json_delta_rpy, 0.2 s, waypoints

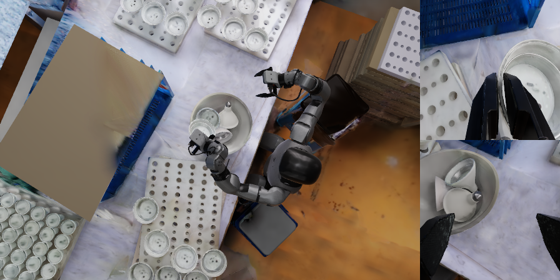R 225 -275 275, 74 32 -60, 39 -92 -2, 82. L 404 28 262, 71 -15 -69, -30 -95 -10, 7. Camera 297 104 1504, 3 -8 -100, -94 -34 0

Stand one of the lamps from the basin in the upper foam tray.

{"right": {"position": {"x": 0.0, "y": -0.1, "z": 0.1}}, "left": {"position": {"x": 24.0, "y": 51.2, "z": 0.0}, "rotation": {"roll": -7.3, "pitch": -1.6, "yaw": 11.4}, "grip": 0.00}}
